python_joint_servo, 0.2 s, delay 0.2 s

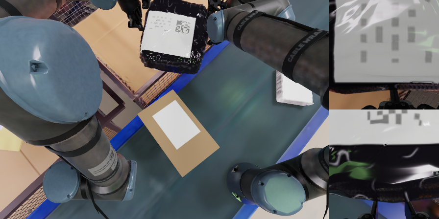R joints -70 -108 -105 -49 105 -62, 577 -158 519, 3 28 -96, 99 -12 0, 39. L joints -88 -112 -93 -66 79 98, 614 143 532, -2 -18 -98, -99 10 0, 0. Camera 75 -1 1147, 27 4 -96, 5 -100 -2
right.servo_j([-1.214, -1.882, -1.840, -0.856, 1.825, -1.075])
right.gripper.move(0.039)
left.servo_j([-1.541, -1.958, -1.623, -1.158, 1.385, 1.707])
left.gripper.move(0.000)

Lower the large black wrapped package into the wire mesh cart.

right.servo_j([-1.176, -1.931, -1.774, -0.855, 1.844, -1.034])
left.servo_j([-1.502, -1.988, -1.572, -1.190, 1.377, 1.764])
